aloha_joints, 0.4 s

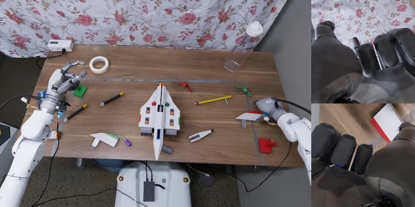R joints -61 -65 1 -85 -50 18 25, 532 -539 56, 2 -27 -96, -100 7 -5, 67, tips -48 -130 235, -45 -210 237, -13 -144 135, 8 -147 132, 28 -154 129. L joints 70 49 -9 -107 -47 -3 -4, 575 288 348, 35 -94 3, 91 33 -26, 45, tips -64 139 226, -64 195 227, -25 147 126, -5 154 128, 13 161 121. Camera 149 4 947, 43 0 -90, 2 -100 1
[1.215, 0.854, -0.151, -1.871, -0.827, -0.049, -0.067, 0.47, -0.064, 0.139, 0.226, -0.064, 0.195, 0.227, -0.025, 0.147, 0.126, -0.005, 0.154, 0.128, 0.013, 0.161, 0.121, -1.066, -1.136, 0.019, -1.480, -0.880, 0.310, 0.436, 0.72, -0.048, -0.130, 0.235, -0.045, -0.210, 0.237, -0.013, -0.144, 0.135, 0.008, -0.147, 0.132, 0.028, -0.154, 0.129]

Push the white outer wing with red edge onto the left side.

[1.215, 0.854, -0.151, -1.871, -0.827, -0.049, -0.067, 0.50, -0.064, 0.139, 0.226, -0.063, 0.194, 0.227, -0.025, 0.147, 0.126, -0.005, 0.154, 0.128, 0.013, 0.161, 0.121, -0.997, -1.092, -0.070, -1.370, -0.942, 0.333, 0.356, 0.74, -0.048, -0.130, 0.235, -0.044, -0.209, 0.237, -0.013, -0.144, 0.135, 0.008, -0.147, 0.132, 0.028, -0.154, 0.129]
